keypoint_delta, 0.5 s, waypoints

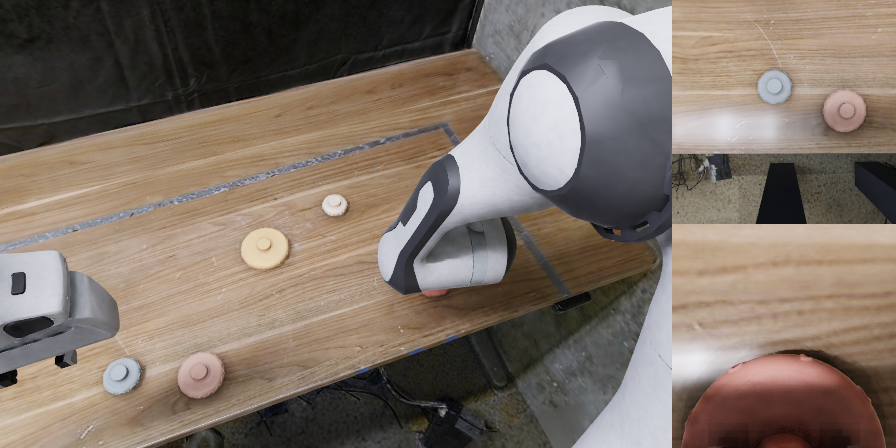R 178 765 432, 0 100 0, 94 0 35, 26. L -308 479 157, 1 100 0, 94 -1 35, 45. Camera 796, 0 82 57, 100 0 0

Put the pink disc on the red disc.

R434445511525499507476499489 L535588527505501502496501499
